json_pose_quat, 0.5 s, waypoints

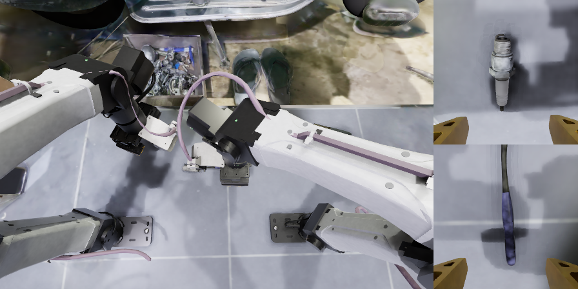R 158 -56 55, -2 -2 -100, 100 -3 -2, 60. L 236 169 58, -2 1 -100, -93 37 2, 59. Camera 61 -3 568, 28 -2 -96, -2 -100 2
{"right": {"position": [0.158, -0.056, 0.055], "rotation": [0.000, -0.718, -0.696, 0.016], "gripper": 0.060}, "left": {"position": [0.236, 0.169, 0.058], "rotation": [0.007, 0.559, -0.829, -0.008], "gripper": 0.059}}

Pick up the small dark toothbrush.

{"right": {"position": [0.159, -0.047, 0.056], "rotation": [0.001, -0.707, -0.707, 0.008], "gripper": 0.059}, "left": {"position": [0.237, 0.166, 0.055], "rotation": [0.001, 0.534, -0.845, -0.012]}}
